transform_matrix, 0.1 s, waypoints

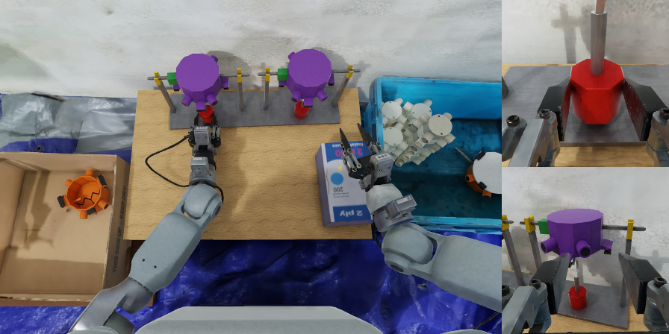R 465 -227 400, 95 28 -13, 28 -96 -1, 45. L 598 149 214, 97 3 -24, 3 -100 -1, 42. Camera 143 1 1184, 28 1 -96, 0 -100 -2
right matrix: 0.126 0.280 0.952 0.465 0.029 -0.960 0.279 -0.227 0.992 -0.007 -0.129 0.400; gripper: 0.045
left matrix: 0.243 0.030 0.970 0.598 0.001 -1.000 0.031 0.149 0.970 -0.007 -0.243 0.214; gripper: 0.042

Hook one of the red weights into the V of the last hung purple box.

right matrix: 0.125 0.283 0.951 0.466 0.030 -0.959 0.281 -0.227 0.992 -0.007 -0.129 0.401
left matrix: 0.223 0.032 0.974 0.603 0.006 -0.999 0.031 0.149 0.975 -0.001 -0.223 0.223; gripper: 0.000
